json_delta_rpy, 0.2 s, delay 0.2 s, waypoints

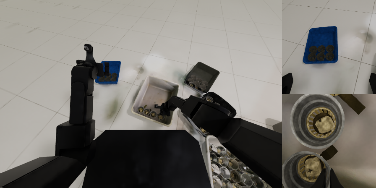R 466 -151 60, -10 31 -95, 98 -12 -14, 5. L 609 270 475, 84 10 -53, 3 -99 -14, 99. Base. Camera 219 26 833, 50 0 -87, 0 -100 0

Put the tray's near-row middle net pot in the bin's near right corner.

{"right": {"position": {"x": 0.6, "y": -3.0, "z": -3.9}, "rotation": {"roll": -0.1, "pitch": 0.0, "yaw": -0.2}, "grip": 0.25}, "left": {"position": {"x": -0.1, "y": -0.1, "z": -0.1}, "rotation": {"roll": 0.3, "pitch": 0.0, "yaw": -0.2}}}
